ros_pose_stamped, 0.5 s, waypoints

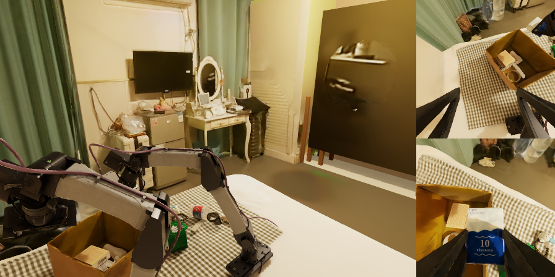R 415 84 230, 50 23 -84, 41 -91 -1, 45. L 230 340 361, 65 -6 -76, -25 -96 -13, 89. Camera -439 409 772, 68 -66 -32, -69 -72 0
right_pose: {position: {x: 0.4151, y: 0.0836, z: 0.2298}, orientation: {x: -0.937, y: -0.199, z: -0.279, w: 0.066}}
right_gripper: {position: 0.0446}
left_pose: {position: {x: 0.2299, y: 0.3402, z: 0.3615}, orientation: {x: -0.927, y: 0.141, z: -0.346, w: 0.019}}
left_gripper: {position: 0.0895}

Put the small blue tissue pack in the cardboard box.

right_pose: {position: {x: 0.4045, y: 0.2014, z: 0.2057}, orientation: {x: -0.926, y: -0.148, z: -0.335, w: 0.089}}
right_gripper: {position: 0.0403}
left_pose: {position: {x: 0.2299, y: 0.3399, z: 0.3617}, orientation: {x: -0.927, y: 0.141, z: -0.347, w: 0.019}}
left_gripper: {position: 0.0896}
